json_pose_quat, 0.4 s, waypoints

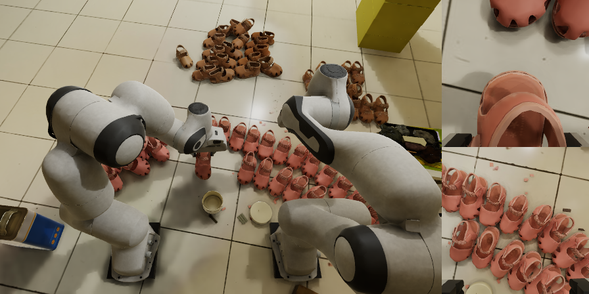R 323 -312 322, -1 -1 -100, 3 -100 1, 78. L 330 54 108, -11 -1 -99, 7 -100 1, 61. Camera -182 -6 1109, 48 -1 -88, 0 -100 1
{"right": {"position": [0.323, -0.312, 0.322], "rotation": [0.005, 1.000, 0.014, -0.004], "gripper": 0.078}, "left": {"position": [0.330, 0.054, 0.108], "rotation": [0.006, 0.998, 0.034, -0.056], "gripper": 0.061}}

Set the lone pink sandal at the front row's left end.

{"left": {"position": [0.346, -0.020, 0.097], "rotation": [0.000, 0.997, 0.023, -0.071], "gripper": 0.057}}
